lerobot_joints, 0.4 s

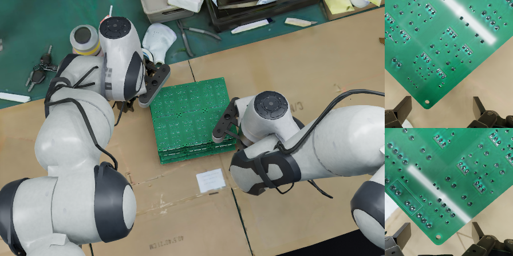R joints 27 15 -5 -147 8 165 -30, 430 -138 24, 5 4 -100, 70 -72 1, 88. L joints -6 46 -13 -89 9 133 116, 667 94 34, -4 -3 -100, -67 74 0, 88. Camera 81 108 1266, 35 -10 -93, -28 -96 0
{"right_j1.pos": 26.6, "right_j2.pos": 15.3, "right_j3.pos": -5.2, "right_j4.pos": -147.1, "right_j5.pos": 7.8, "right_j6.pos": 164.9, "right_j7.pos": -30.0, "right_grip.pos": 100, "left_j1.pos": -6.2, "left_j2.pos": 45.6, "left_j3.pos": -12.7, "left_j4.pos": -89.0, "left_j5.pos": 9.5, "left_j6.pos": 132.7, "left_j7.pos": 116.1, "left_grip.pos": 100}

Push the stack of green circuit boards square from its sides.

{"right_j1.pos": 41.2, "right_j2.pos": 13.5, "right_j3.pos": -10.5, "right_j4.pos": -149.0, "right_j5.pos": 8.0, "right_j6.pos": 165.8, "right_j7.pos": 4.4, "right_grip.pos": 100, "left_j1.pos": -10.4, "left_j2.pos": 59.4, "left_j3.pos": -16.3, "left_j4.pos": -66.3, "left_j5.pos": 14.8, "left_j6.pos": 121.9, "left_j7.pos": 134.9, "left_grip.pos": 100}
